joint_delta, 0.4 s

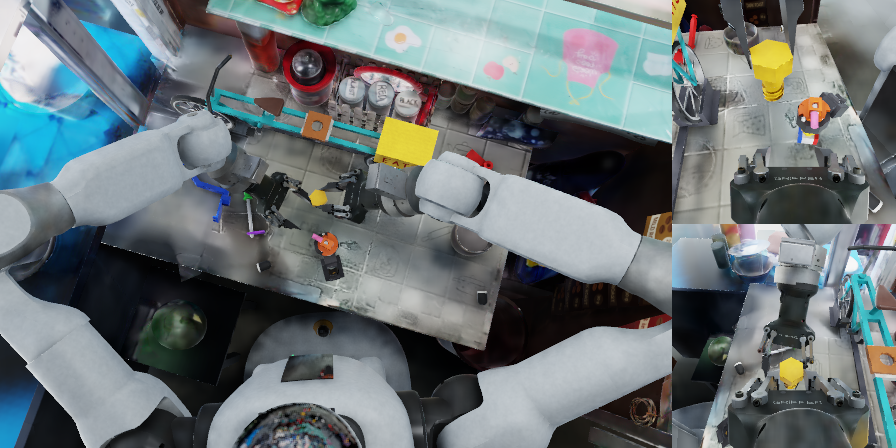R joints 65 36 -104 124 89 -27 -19, 378 -29 236, 17 65 -74, 97 -25 0, 30. L joints 137 55 -76 -96 -60 -2 52, 374 11 110, -30 -54 -78, -88 47 1, 59. Camera 160 -41 1182, 17 -1 -98, -6 -100 0

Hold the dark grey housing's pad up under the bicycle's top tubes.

R506523477411475528421487 L568490508511524421476501
